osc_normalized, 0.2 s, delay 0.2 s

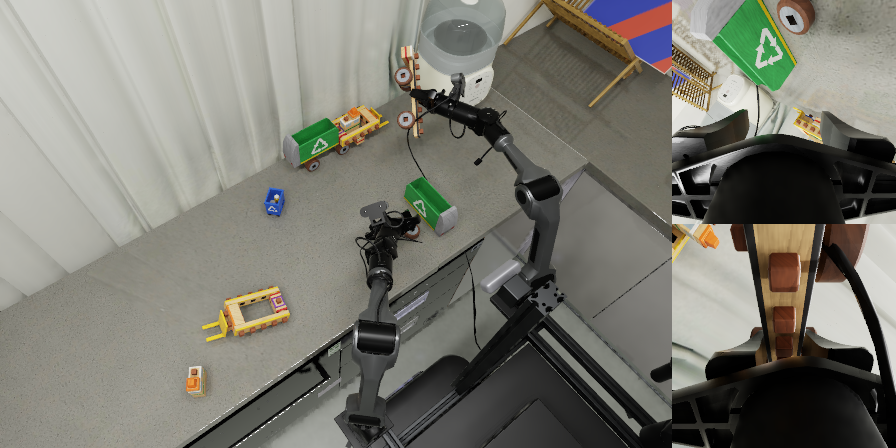R 588 -319 310, 93 38 -2, -20 54 82, 31. L 360 -77 147, 50 -72 -48, 47 69 -55, 72. Camera -135 486 1302, 43 -30 -85, -58 -81 0

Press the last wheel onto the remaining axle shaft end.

[0.000, -0.003, 0.000, 0.000, 0.000, 0.000, 1.00, 0.005, -0.024, -0.063, 0.125, -0.055, -0.175, -0.70]
